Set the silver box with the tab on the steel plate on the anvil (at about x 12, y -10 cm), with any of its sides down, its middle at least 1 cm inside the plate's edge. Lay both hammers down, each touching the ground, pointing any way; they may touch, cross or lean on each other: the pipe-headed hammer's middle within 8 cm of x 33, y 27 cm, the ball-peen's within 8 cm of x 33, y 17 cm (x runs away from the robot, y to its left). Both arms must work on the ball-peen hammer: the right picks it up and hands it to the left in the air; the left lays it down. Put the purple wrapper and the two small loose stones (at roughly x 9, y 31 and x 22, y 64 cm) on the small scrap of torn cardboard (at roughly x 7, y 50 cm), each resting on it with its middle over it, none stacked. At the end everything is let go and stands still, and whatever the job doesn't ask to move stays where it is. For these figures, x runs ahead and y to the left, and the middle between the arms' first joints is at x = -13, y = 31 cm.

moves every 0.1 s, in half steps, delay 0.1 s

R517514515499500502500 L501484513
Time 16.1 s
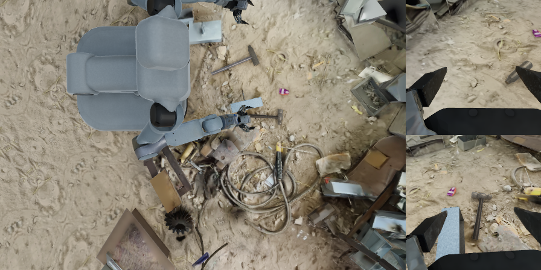C592 R566955262579560513517499401102e422897225 L560956399577561481476501403101e413892404

R536528529499500504500 L499468524
R564550552500502507460 L499464569501500498460
R583564563498502509460 L496472604500500500460
R590572576500502510468e620550543 L495486628502498501460
R591572572498502509487e626538538 L496492626502498501472
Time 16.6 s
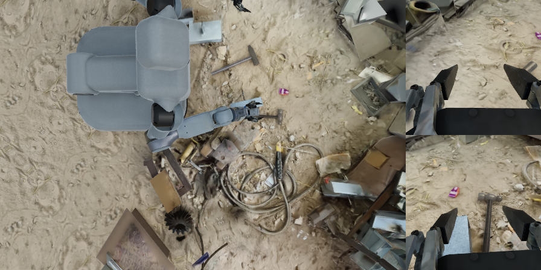C592 R579966273575565511515500401068e437906234 L559949413577561480475500403066e413889410

R590574574497500510500 L495498608502498501484
R590574574499502512500 L498498590503498500493
R589572571497502510500 L498500560
R587572567497502510500e634494544 L499500542
R574564554498502509500e623484528 L501498518
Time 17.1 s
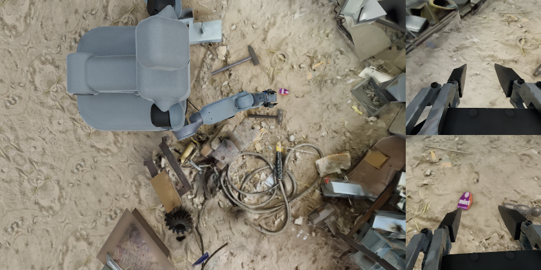C592 R602984292570571509513500401060e466912249 L558949435577561481475501403044e417885418

R564554542495500506500 L501498508
R539540531498500506500
R525526521e555484510
R512514504e533488492 L502496501
R505506496 L502496501
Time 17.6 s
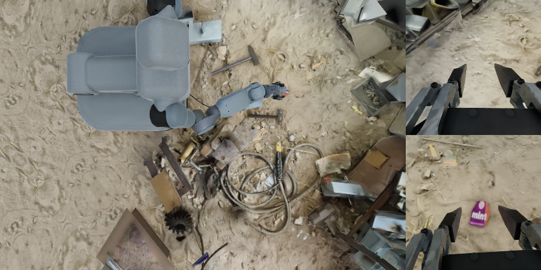C592 R614994301567574509512501401060e487909255 L558949436577561481476501403044e417885419

R500504497
hold
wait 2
R500524497
R500546497499498502500
R495558496
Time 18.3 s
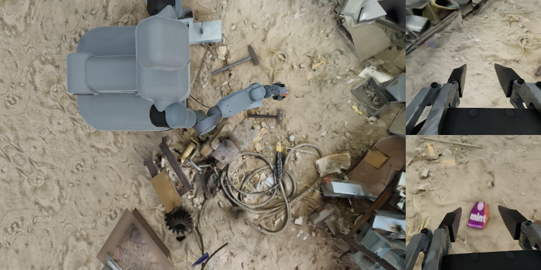C592 R615997301567574509513500401060e489908255 L558948437577561481476501403044e417885419

R500554497e531488508
R498540499e529488501
R497526498
R498512499500500500460
R499506502500500500460
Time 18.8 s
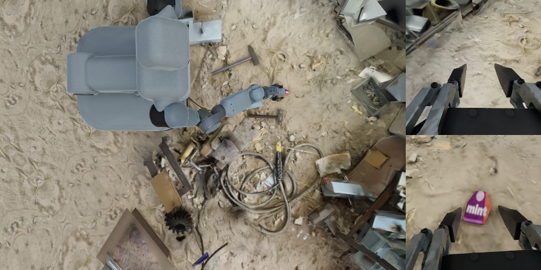C592 R614999300566575508513499401054e495906257 L558948437577561481476501403044e417885419

R500500503500500500468
R500500503500500500482e508496493
R500500503500500500483e508496493
R500500500498498499483
hold
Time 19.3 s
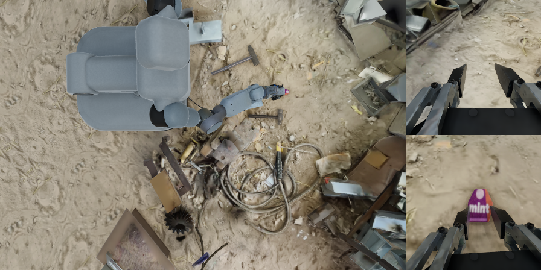C592 R614999301566574508513499401034e495905257 L558948437577561481476501403044e417885419

hold
hold
hold
hold
hold
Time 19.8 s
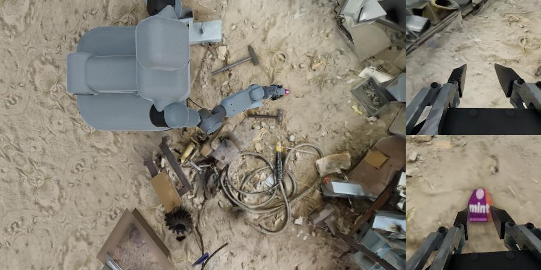C592 R614999301566574508513499401033e495905256 L558948437577561481476501403044e417885419

hold
R499474502
R498446503
R471434526498486499490
R442436545500472497490
R411456556497462498490e460498416
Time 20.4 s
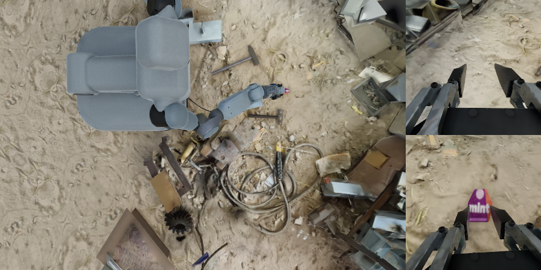C592 R610998302565575511519498402033e491906248 L558948437577561481476501403044e417885419

R398470564495458496490e469490418
R392482569495456496490
R389488570495454496490
R390494565494456498490
R391496564494456498490
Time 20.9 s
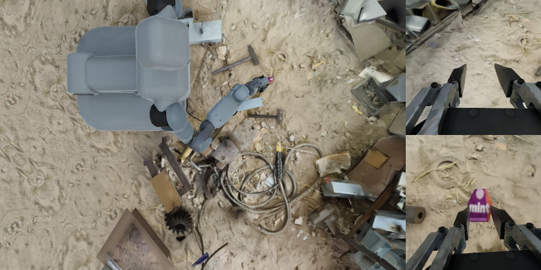C592 R585992317559574531554492416033e483904231 L558948437577561481476501403044e417885419

R390496565494456498490
R391498561494456498490
R391500564494456498490
R395500562495456496490
R395500562495456496490
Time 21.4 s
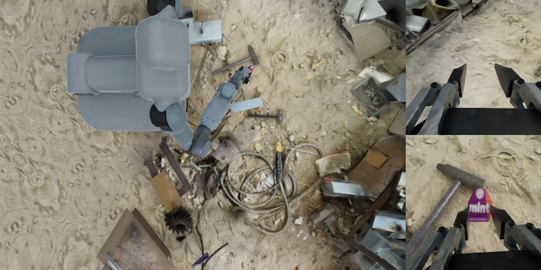C592 R557992333545575548582487444033e483901223 L558948437577561481476501403044e417885419

R395502559494456498490
R396502560494456498490
R397504559494458498490
R409504552495464496490
R424502546497468498490
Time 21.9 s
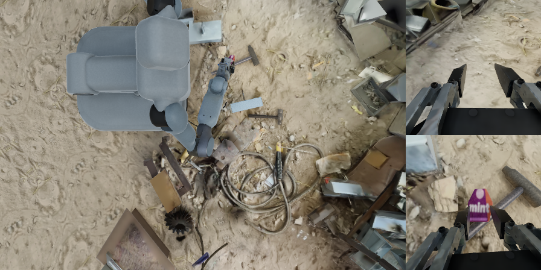C592 R530994347526578557596482480033e488899223 L558948437577561481476501403044e417885419

R449502529498478499490e527496515
R471500519498486499490
R488500509498494499490
R498498506
hold
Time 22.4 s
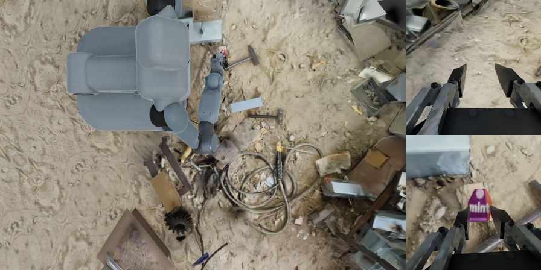C592 R520994353518578559598482494033e492899226 L558948437577561481476501403044e417885419

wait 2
R500516500
R500532497500498500490
R499540494
R499536494
R498526496
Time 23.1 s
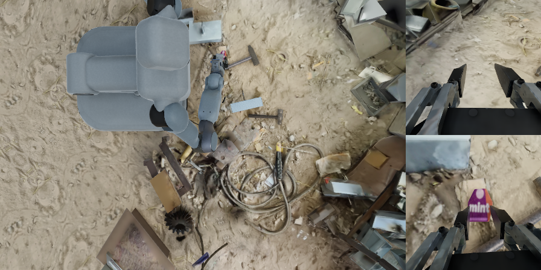C592 R521999353518578560598481495033e492900228 L558948437577561481476501403044e417885419

R498518496
R500510497500500500514
R500506500500498500514
R498504499499500502511
hold
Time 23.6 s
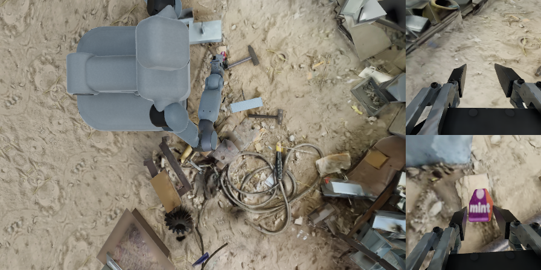C592 R520999352518578559598481496043e492900229 L558948437577561481476501403044e417885419

hold
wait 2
R500476500 L499508474498494506500
R501452498 L498518449497490510500
R515424476 L499528400497484515500
R527410453 L498536377497478520500
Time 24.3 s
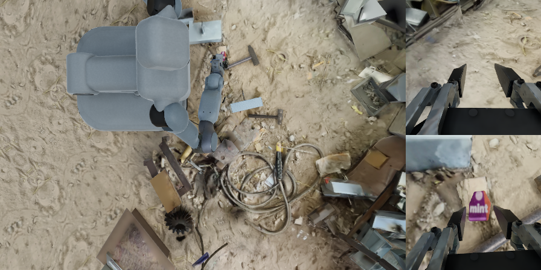C592 R520996351517579559598482495045e493898225 L558951431574566486483499402044e417886416

R544418423 L501530364497482518500
R551430411 L504526376498484516500e512516484
R557448395 L503522401498486513500e520480550
R558454394 L497522416499492512500
R557462393 L494532414499490514500
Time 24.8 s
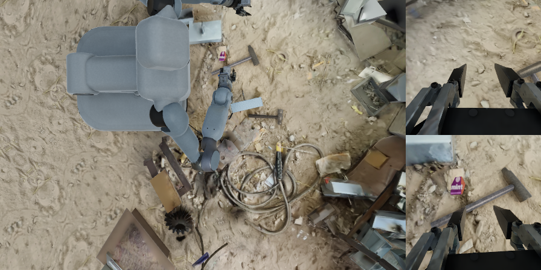C592 R531980329517579559598483495045e494884206 L558959405565576498502496400044e419892410

R557466393 L493536401497486518500e561504535
R549474410 L496538388499484519500e575526510
R543480425 L498542377497482520500
R528488449 L499548366495482521500
R521494461 L500552368496480522500e572570402
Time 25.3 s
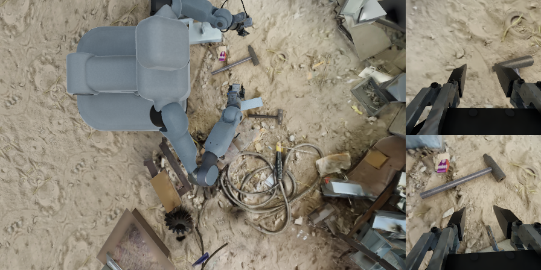C592 R542973307517578560598482496045e491870193 L556969380550586507520496402044e434899409

R510498483 L498560374497480520500e571558396
R506500492 L500564376497480520500
L495570402497484518500
L498570424498490513500e554514457
L495560469501494508500e544502505
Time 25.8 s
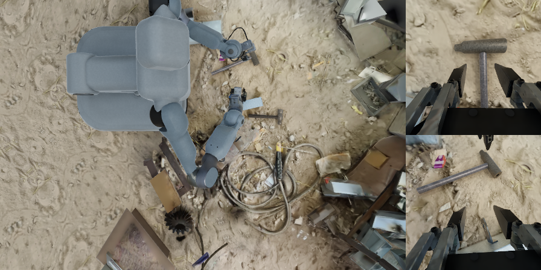C592 R544972303517579559598482495045e491868191 L556985352533594512538498408044e449911385

L499544487
L497524500
L496508499e507498510
Le507498510
hold
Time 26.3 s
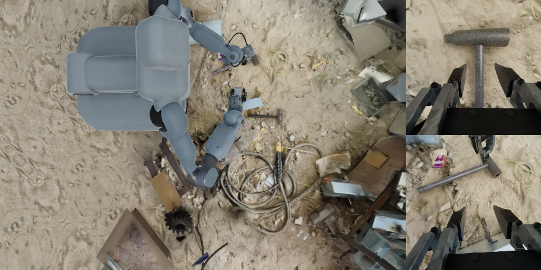C592 R544972303517579559598482495045e490868191 L555993349531594512540499408044e454911386

hold
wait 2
L498524496
L496550495
L492564497e525496516
L492562497e531494518
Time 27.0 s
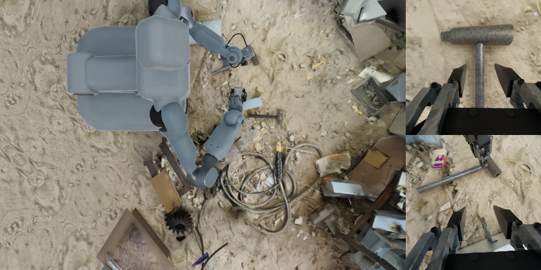C592 R544972303517579559598482495045e490868191 L555999348531594512540499408044e455911386

L499544504
L498530503
L500514503502498501462
L500506500500498500462e518496513
L502500497500500500475e515494516
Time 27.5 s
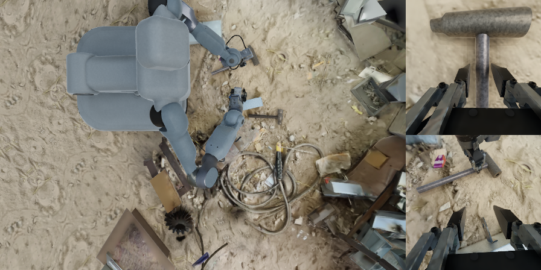C592 R544972303517579559598482495045e490868191 L554999349530594513540500408026e459911388

L502500501501502498488
L502500501500500500488
L502500501500500500488
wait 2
L502474501
L503446500
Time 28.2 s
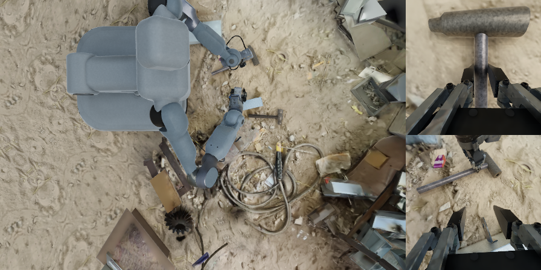C592 R544972303517579559598482495045e490868191 L554999348530595513540500408020e462910390

L536438474500510497490
L567444445498520496490
L591462423498526496490e598490488
L604478413498530496490e619480483
L609488416501534496490
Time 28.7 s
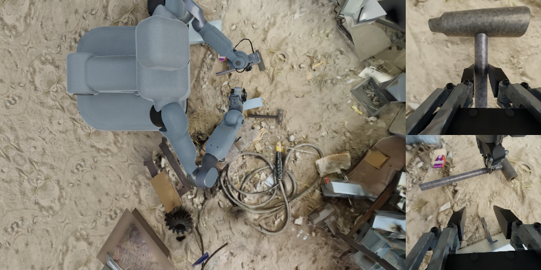C592 R544972303517579559598482495046e490868191 L565997338531595508527500404020e473909388

L608494418501534498490
L593498427501528498490
L583498442502524497490e599458466
L557498463501516498490e581458485
L544496478502512497490
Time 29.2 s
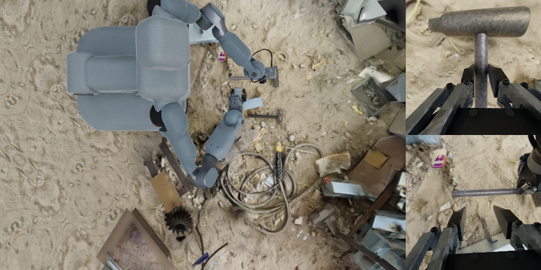C592 R544972303517579559598482495046e490868191 L587998320532595499501499400020e497902380

L524494488502506497490
L510492490
L506492492
L506492492
L506490492
L507490490
L506492492
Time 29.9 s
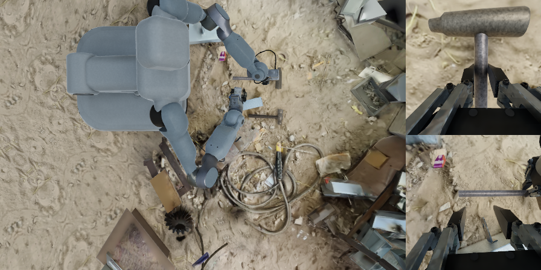C592 R544972303517579559598482495046e490868191 L590998318533594500498500400020e502899378

L504494495
hold
hold
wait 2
L499518502
L497534500
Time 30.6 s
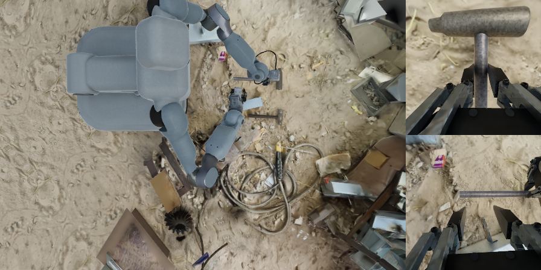C592 R544972303517579559598482495046e490868191 L591998317534594499497500400020e503899378

L494540501
L496534502e522484497
L499524502e528480503
L505514506
L504508508500498500519
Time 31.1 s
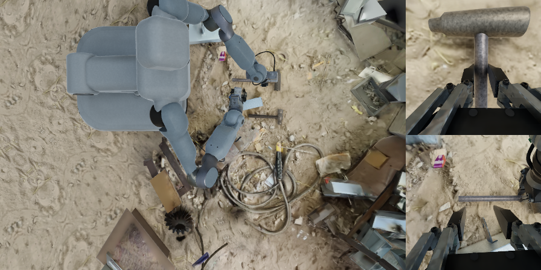C592 R544972303517579559598482495046e490868191 L590999317533594499497500400020e506897376

L500506503499498502519
L498506499499500502514e512490504
L490510503e509492504
L492510511
L491512513
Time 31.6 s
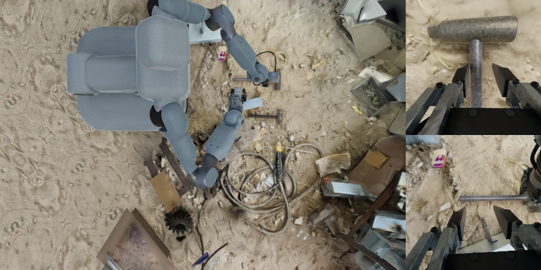C592 R544972303517579559598482495046e490868191 L592999316534594498497499400036e508895376

L492510507
L495506504
L496504502
hold
hold
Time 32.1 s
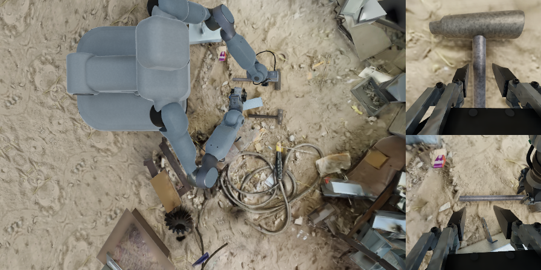C592 R544972303517579559598482495046e490868191 L591999317533594499497500400036e508895377

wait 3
R522500494500508500500 L502474501
R542502486502516501500 L500448500
R575504476502528501500 L503430512498510496505
R594508467502538504500 L503426522495522496505
R601508460502544504500 L501444556494536495500e515444618
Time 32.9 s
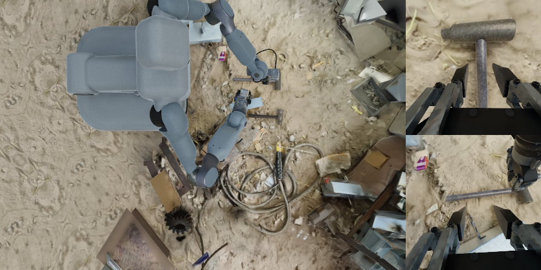C592 R556972300525578557597484480046e491869192 L590996320533594497493499400039e508893386

R598510458502544504500 L501460570492550491500e517420632
R591510458504546505500 L496478589496552492500
R590510455504550505500 L492488581496550495500
R582514453504552505500e488540523 L494492572495548494500
R576516451504554505500 L496498579496544492500
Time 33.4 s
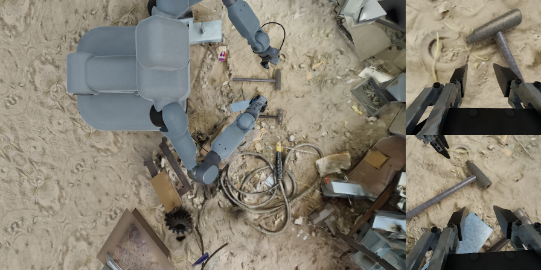C592 R581974288545578544579489440046e490876196 L590988338533591475451494413041e509877413

R562518449505556506500 L497502575498536493500e510444540
R556518447505558506500 L500504564498532496500e512454524
R541524444504560508500 L501504546500524497500
R531526444505562506500 L504504535501512498500
R514536443505562506500e489540539 L499502514501506498500
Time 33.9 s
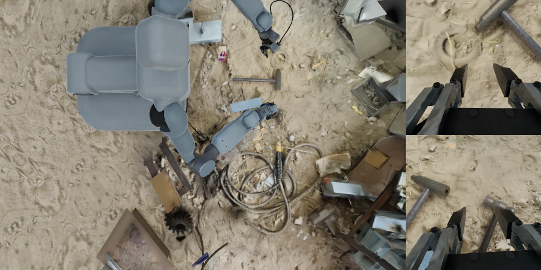C592 R596978274558580518537495407046e487887205 L590988353528589463428493431041e510866422

R500542446505560506500e490536540 L502500504
R492550457502544507500
R486558472504532505500
R489552482500518503500
R492542494500506503500
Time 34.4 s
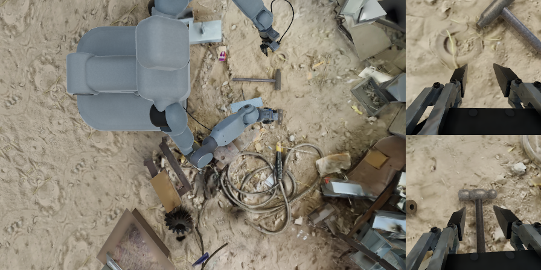C592 R597989263558582497496499400046e484896215 L590989354528588462427494432041e510865422

R497522498
R498508499
hold
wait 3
R499524504
R498550506
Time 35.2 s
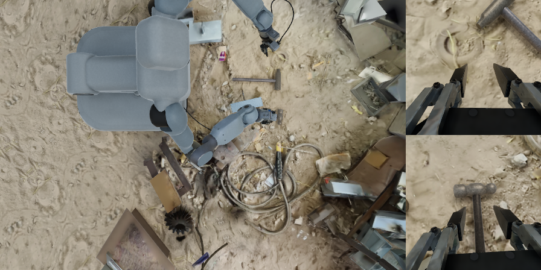C592 R597994262557582496494500400046e484897217 L590989354528589463427494432041e510865422

R492562501
R494560495
R499542494
R498526496
R500512497500500500461
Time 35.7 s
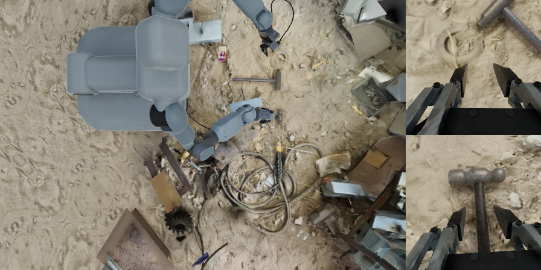C592 R596999263557582496494500400046e486900222 L590989354528589463427494432041e510865422

R500506500500498500461
R501502498500500500472
R500500500500500500488
R500500500500500500488
R500500500500500500488
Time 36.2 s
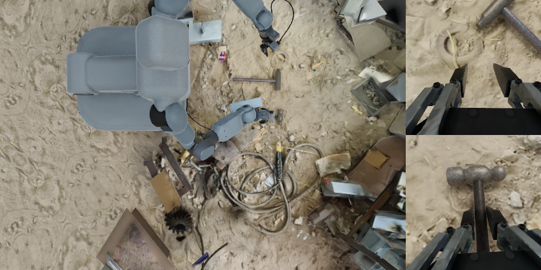C592 R596999263557582497495500400020e486900222 L590989354528589463427494432041e510865422

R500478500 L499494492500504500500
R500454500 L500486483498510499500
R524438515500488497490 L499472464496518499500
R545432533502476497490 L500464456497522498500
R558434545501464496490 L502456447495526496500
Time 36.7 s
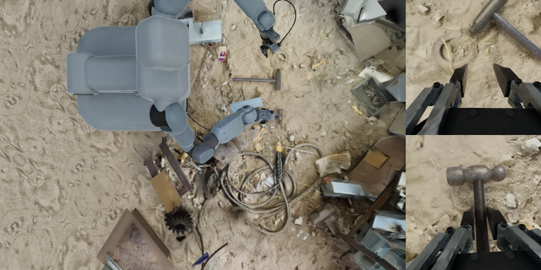C592 R596999264555584499500499400020e487897219 L589985349525588459421494439041e512863422

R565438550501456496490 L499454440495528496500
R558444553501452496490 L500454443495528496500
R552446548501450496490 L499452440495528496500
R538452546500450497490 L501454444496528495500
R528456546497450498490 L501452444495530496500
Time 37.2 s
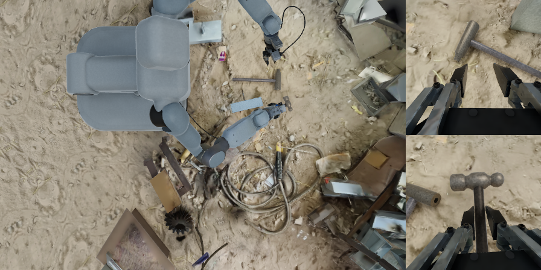C592 R608988278551582525542501409014e500888214 L589974334516585450408495462041e518859418

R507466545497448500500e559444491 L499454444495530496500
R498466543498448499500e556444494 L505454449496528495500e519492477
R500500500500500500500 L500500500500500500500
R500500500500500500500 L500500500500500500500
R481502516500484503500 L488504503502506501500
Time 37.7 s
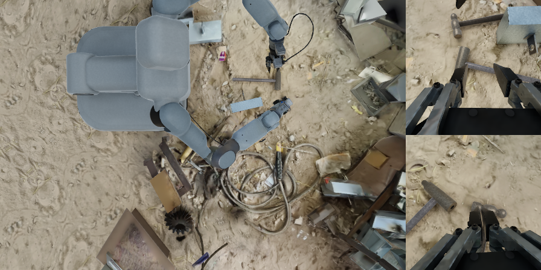C592 R610981287543582539567500426005e510878213 L589966324509584446402497479041e522856414

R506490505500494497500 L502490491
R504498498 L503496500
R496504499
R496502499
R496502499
